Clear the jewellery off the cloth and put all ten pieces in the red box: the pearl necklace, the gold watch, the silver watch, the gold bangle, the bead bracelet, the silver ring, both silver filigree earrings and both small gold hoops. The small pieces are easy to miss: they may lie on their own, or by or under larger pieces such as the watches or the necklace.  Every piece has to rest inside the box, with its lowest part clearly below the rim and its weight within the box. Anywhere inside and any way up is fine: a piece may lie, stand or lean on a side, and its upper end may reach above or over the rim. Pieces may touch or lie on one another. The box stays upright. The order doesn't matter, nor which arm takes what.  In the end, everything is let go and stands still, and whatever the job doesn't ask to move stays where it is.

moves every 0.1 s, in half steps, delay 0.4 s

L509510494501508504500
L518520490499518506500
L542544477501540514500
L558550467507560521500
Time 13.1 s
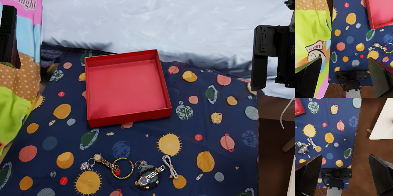C556 R561602323507587549599499488087 L425602339508587548599499486087

L571558458510576527482
L572560462515584530482
L570568466511588530471
L569574471507590531481
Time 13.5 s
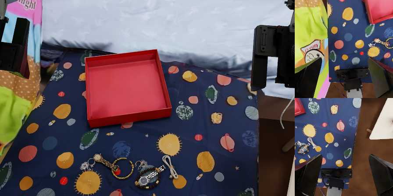C556 R561602323507587549599499488087 L431611335512591540596500471087

L568574473502590530470
L567576471499592531481
L567578471496592529489
L569586471494594530500
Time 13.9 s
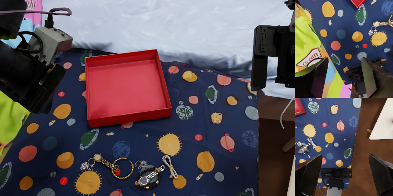C556 R561602323507587549599499488087 L445625326518594531572509431052

L569594471494594530500
L567594471496596528500
L562592474497596525500
L559592479495594524500
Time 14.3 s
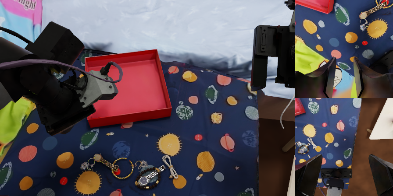C556 R561602323507587549599499488087 L457638319516597517530511405033

L542584487494584522500
L529576494494574520500
L513556501497558513500
L503540503498546511500
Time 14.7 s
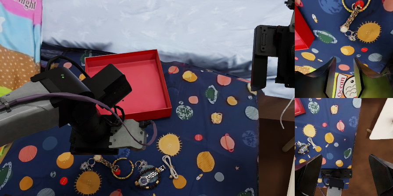C556 R561602323507587549599499488087 L468654312508600504481505402033

L497526503500530508500
L494522501499520506500
L491520498500514508500
L491518496500510508500
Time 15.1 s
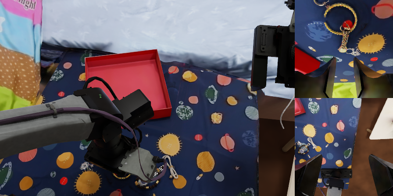C556 R561602323507587549599499488087 L473665311502600499453500412033

L489512496500508508500
L489510496497508507500
L487508495497508507500
L487506495498508509500
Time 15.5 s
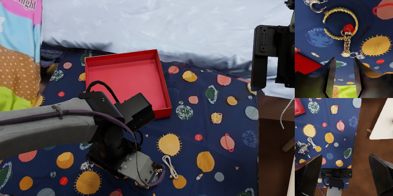C556 R561602323507587549599499488087 L473667312502600500448501414033

L486506493498506509500
L486506493498506509500
L486506493498506509500
L486506493498506509500
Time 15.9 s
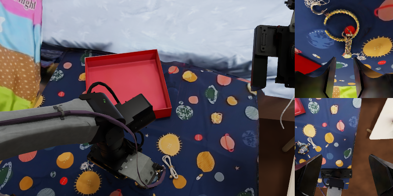C556 R561602323507587549599499488087 L474667312503600500447502415033

L486506493498506509500
L486506493498506509500
L486506493498504509500
L487504495497504507500
L489502496
L491500496
L491500496
L491500496
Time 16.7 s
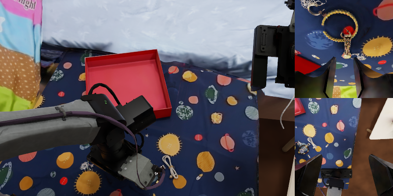C556 R561602323507587549599499488087 L473668312501600500446501416033

L490500494
L490500494
L490500494
L491500496
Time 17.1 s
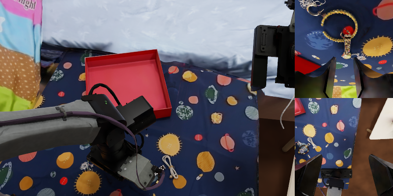C556 R561602323507587549599499488087 L473668312501600500445500416033

L491500496
L491500496
L491500496
L491500496
L491500496
L493500495
L495500497
L496500499
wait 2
L502508498
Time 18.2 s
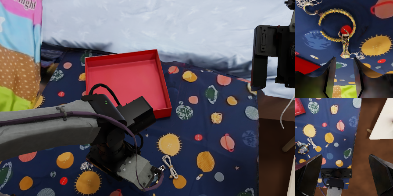C556 R561602323507587549599499488087 L473668311500600499445499417033

L505516495
L507526496
L514530499
L519528504505498493500
L524526509506498490500
L521520514508496490500
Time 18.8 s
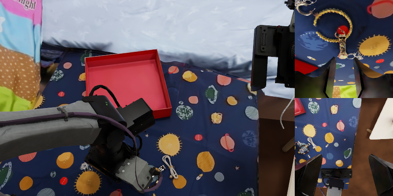C556 R561602323507587549599499488087 L471670310496600497445496417033

L519520514506496490500
L517524513506496490500
L517524511504496491500
L521516512506496490500
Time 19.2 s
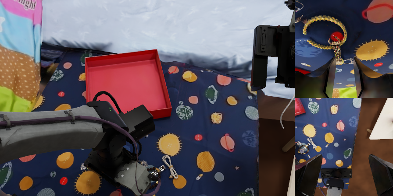C556 R561602323507587549599499488087 L470673309495600496444494417033

L523514511506496489500
L523510511506496489477
L521508512504496491477
L518506508502496491477
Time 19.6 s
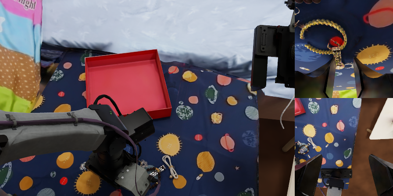C556 R561602323507587549599499488087 L470675309495600497444494418033

L513506503501496494489
L513506503501496494490
L515506503501496494490
L515506503501496494490
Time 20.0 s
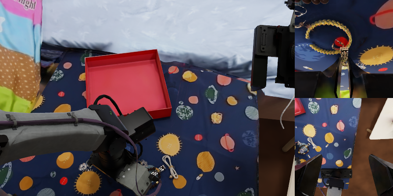C556 R561602323507587549599499488087 L471676310496600499444497417012

L515506503501496494490
L515506503501496494490
L513506503501496494490
L513506503501496494490
L513506503501496494490
L515506503500496492490
L515506503500496492490
L515506503501496494490
L513506503501496494490
L513506503501496494490
L513506503501496494490
L515506503501496494490
L513466503501494494490
L513428503501490494490
L513380512501484494490
L514344519502478491490
L504336546502472491490
L488344568499468496490
L478386597496468501490
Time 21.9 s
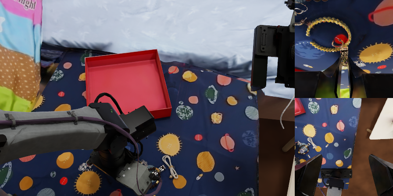C556 R561602323507587549599499488087 L472671311495600499444496417011

L479428617491470504490
L479474629489476506490
L485490636491478504490
L492498641496482499490
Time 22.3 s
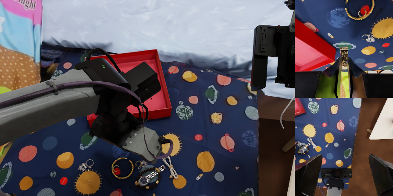C556 R561602323507587549599499488087 L475645328502600504459504409011

L495500644499482496490
L495512644516482488490
L494520643531480481490
L498540642540480479490
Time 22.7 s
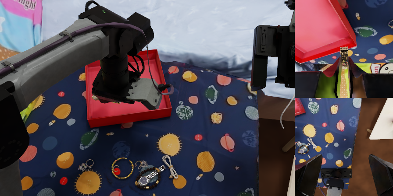C556 R561602323507587549599499488087 L474646349498600500472500404011

L511556663550480475490
L517590644538480479490
L513610618527478484490
L514596581516482488490
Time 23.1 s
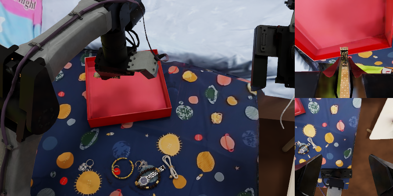C556 R561602323507587549599499488087 L472650370503600508483508402011

L513570559512484489490
L512532545514486491490
L508510537514488491490
L507500533512490491514
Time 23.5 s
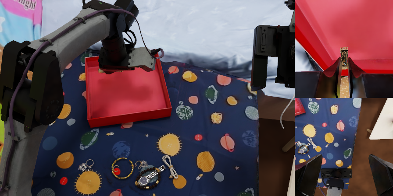C556 R561602323507587549599499488087 L472668383506599516490516402011

L504496530510492492514
L504496528511492494512
L504496526511492494500
L504496526511492494500
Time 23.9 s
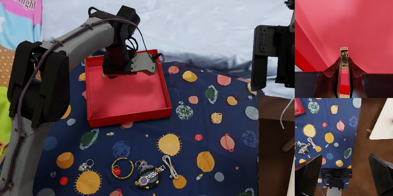C556 R561602323507587549599499488087 L473673385507598517492518402012

L501498524509492494500
L503458522512492491500
L502416520514490491500
L509384484508488492500
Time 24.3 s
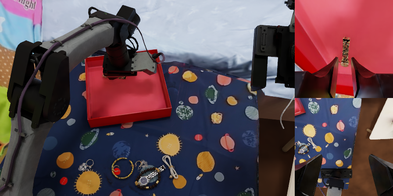C556 R561602323507587549599499488087 L473673386507598518493518402024

L516354451503486493500
L521358397485486499519
L528368359475486506519
L532394329471486508530
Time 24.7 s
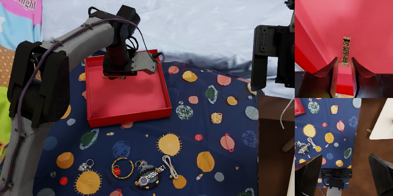C556 R561602323507587549599499488087 L473671386507598518494518402024

L527420314470484511519
L518438310481482506529
L515448315490480502518
L519454324501480496511
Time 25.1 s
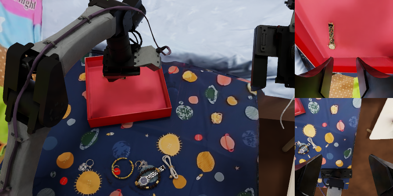C556 R561602323507587549599499488087 L477657369502600507497507400050

L532458339508478490500
L541486352511478485500
L545512361513476485500
L541550395511476483500
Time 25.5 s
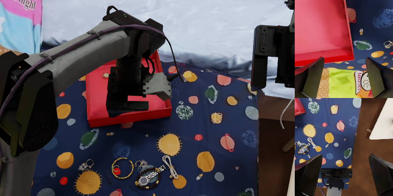C556 R561602323507587549599499488087 L478653338493600494499494400079

L540576430512476481500
L540572475512478479500
L541558501513480477500
L546530514513486475500
